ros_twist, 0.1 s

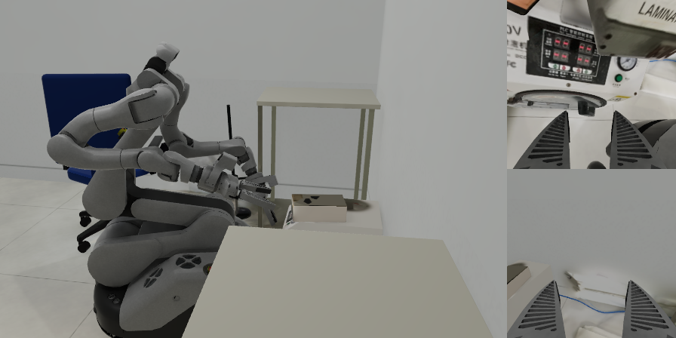R 344 -267 648, 93 1 -36, 1 -100 1, 119. L 409 274 293, 39 -38 -84, -21 -93 31, 76. Base. Camera 228 -1597 1238, 4 94 -34, 100 -5 0

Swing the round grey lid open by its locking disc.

right_twist: {linear: {x: 0.000, y: 0.000, z: 0.000}, angular: {x: 0.00, y: 0.00, z: 0.00}}
right_gripper: {position: 0.119}
left_twist: {linear: {x: 0.013, y: 0.041, z: -0.082}, angular: {x: -0.02, y: 0.18, z: -0.06}}
left_gripper: {position: 0.073}
cmd_vel: {linear: {x: 0.000, y: 0.000}, angular: {z: 0.00}}
